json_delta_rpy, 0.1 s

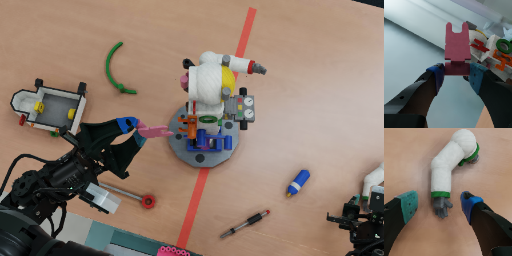R 285 -358 41, 76 -11 -64, 3 -98 20, 46. L 229 101 297, 69 -67 28, -8 -45 -89, 25. Camera 60 -38 912, 30 9 -95, 28 -96 0

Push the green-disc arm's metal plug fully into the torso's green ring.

{"right": {"position": {"x": 6.8, "y": -1.1, "z": -5.3}, "grip": 0.49}, "left": {"grip": 0.00}}
